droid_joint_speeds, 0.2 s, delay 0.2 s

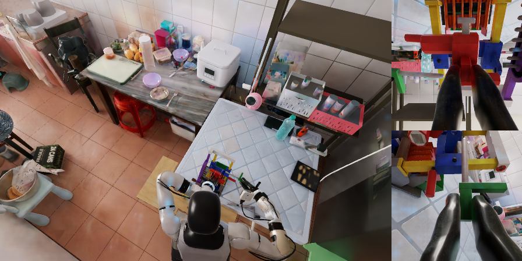R joints 11 -65 -9 -14 5 -27 18, 274 -196 176, 79 57 -23, 46 -29 84, 12. L joints -111 39 -101 -36 56 12 -73, 275 -51 175, 74 -33 -58, 42 90 3, 10. Camera -139 36 1199, 57 3 -82, 8 -100 2

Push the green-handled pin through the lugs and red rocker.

[0.01, 0.00, -0.01, 0.00, 0.01, -0.01, 0.01, 1.00, -0.01, 0.00, 0.00, 0.00, -0.01, 0.00, 0.00, 1.00]
